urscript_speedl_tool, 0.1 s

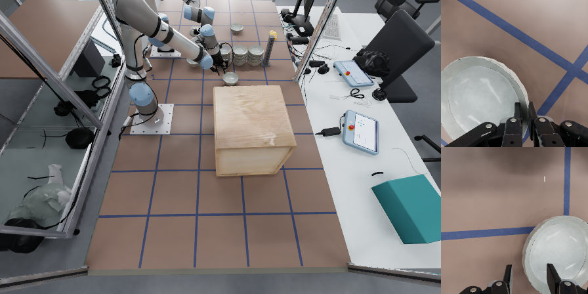R 22 909 1096, 30 96 0, 96 -30 2, 40. L -142 940 1309, -25 96 -15, 81 29 51, 10. Camera 997, 1 88 48, 100 -2 0

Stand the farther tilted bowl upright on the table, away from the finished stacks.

speedl(in_tool([0.000, 0.000, 0.000, 0.00, 0.00, 0.00]), a=5) # right
rq_move(139) # right
speedl(in_tool([0.000, 0.000, 0.000, 0.00, 0.00, 0.00]), a=5) # left
rq_move(164) # left
